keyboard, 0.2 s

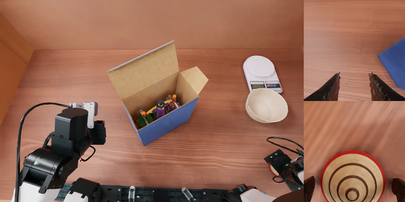R 484 737 52, 30 94 18, 51 0 -86, 91. L -212 543 184, 1 77 64, 100 0 -2, 35. Camera 752, -4 90 44, 100 4 0

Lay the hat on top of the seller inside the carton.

-
